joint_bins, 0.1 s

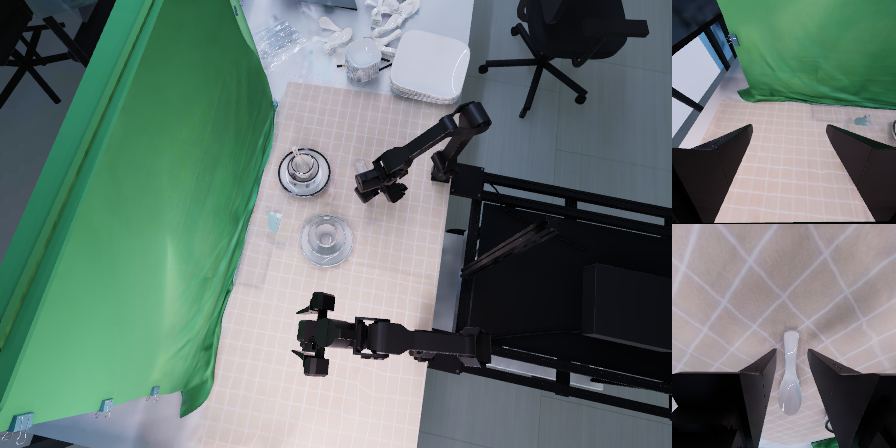R joints 32 85 45 -47 11 -105, 220 -203 28, 15 -14 -98, 68 73 0, 35. L joints 6 72 82 -49 0 1, 354 335 310, 77 7 -63, 9 -100 -1, 85. Camera 258 353 1322, 5 -29 -96, -98 -19 0

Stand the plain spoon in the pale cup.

128 129 127 130 128 128 101 128 128 128 128 128 128 255
